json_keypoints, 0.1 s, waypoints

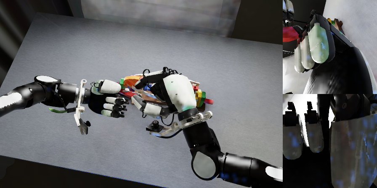R 386 63 224, 7 100 -1, -97 7 -24, 16, tips 39 94 67, 42 56 74, 24 77 -1, 40 74 -13, 55 71 -26. L 387 88 198, 14 -72 68, 13 -67 -73, 58, tips 18 -113 85, 20 -32 92, 15 -74 14, 32 -73 3, 49 -72 -7. Camera 152 16 750, 40 6 -92, 14 -99 0
{"right": {"points": [377.0, -57.1, 224.7, 402.9, 61.4, 227.8, 368.4, 63.8, 219.4], "thumb": [38.8, 94.0, 67.0], "index": [42.2, 56.1, 73.9], "middle": [23.9, 77.0, -0.6], "ring": [39.7, 74.1, -13.3], "little": [54.9, 71.3, -26.0]}, "left": {"points": [370.2, 174.0, 116.2, 392.2, 61.9, 169.6, 382.5, 114.0, 226.4], "thumb": [17.6, -112.9, 84.8], "index": [20.2, -31.7, 92.0], "middle": [15.5, -73.6, 13.5], "ring": [31.9, -73.4, 2.7], "little": [49.1, -72.4, -6.8]}}

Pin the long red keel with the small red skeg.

{"right": {"points": [383.8, -111.6, 250.9, 421.9, 5.3, 241.7, 367.1, 8.2, 227.0], "thumb": [38.7, 98.6, 68.0], "index": [42.3, 51.9, 75.6], "ring": [39.6, 74.1, -13.4], "little": [54.8, 71.2, -26.0]}, "left": {"points": [379.4, 170.8, 123.6, 389.3, 72.5, 193.9, 383.6, 95.5, 218.5], "thumb": [17.6, -113.0, 84.8], "ring": [32.0, -73.4, 2.8]}}
